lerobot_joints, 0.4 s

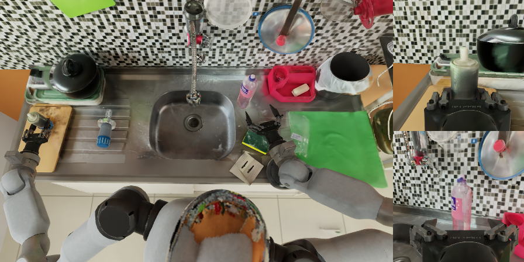R joints -149 -33 76 125 75 24 35, 510 -64 260, 81 55 -17, 56 -83 1, 101. L joints 127 -58 -92 -80 -56 0 33, 222 805 160, 90 36 -26, 37 -93 0, 49. Camera 26 38 1139, 34 11 -94, 30 -95 0
{"right_j1.pos": -149.4, "right_j2.pos": -33.0, "right_j3.pos": 75.6, "right_j4.pos": 125.5, "right_j5.pos": 74.6, "right_j6.pos": 23.6, "right_j7.pos": 34.7, "right_grip.pos": 99, "left_j1.pos": 126.6, "left_j2.pos": -58.3, "left_j3.pos": -91.9, "left_j4.pos": -80.5, "left_j5.pos": -56.3, "left_j6.pos": -0.3, "left_j7.pos": 32.8, "left_grip.pos": 48}

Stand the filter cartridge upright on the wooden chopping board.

{"right_j1.pos": -149.2, "right_j2.pos": -33.1, "right_j3.pos": 75.3, "right_j4.pos": 125.5, "right_j5.pos": 74.7, "right_j6.pos": 23.7, "right_j7.pos": 34.7, "right_grip.pos": 100, "left_j1.pos": 126.5, "left_j2.pos": -58.0, "left_j3.pos": -92.0, "left_j4.pos": -80.2, "left_j5.pos": -56.3, "left_j6.pos": -0.5, "left_j7.pos": 33.1, "left_grip.pos": 25}
